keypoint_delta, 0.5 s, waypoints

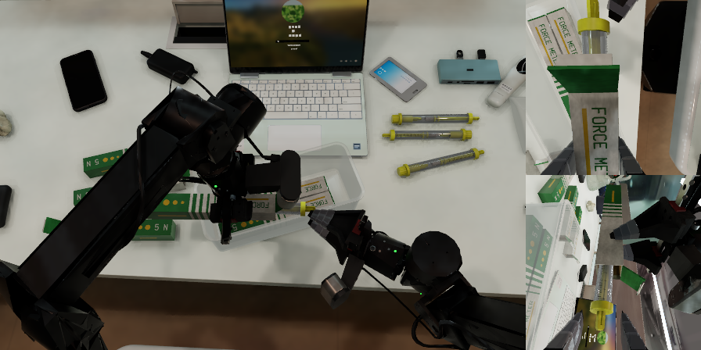R 35 684 265, -86 1 50, -1 -100 1, 32. L -78 670 288, 17 99 -2, -4 -1 -100, 32. Camera 850, -6 89 45, 100 7 0

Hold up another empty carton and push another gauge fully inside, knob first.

R500499517501471500501530499 L500499500499500504499501495
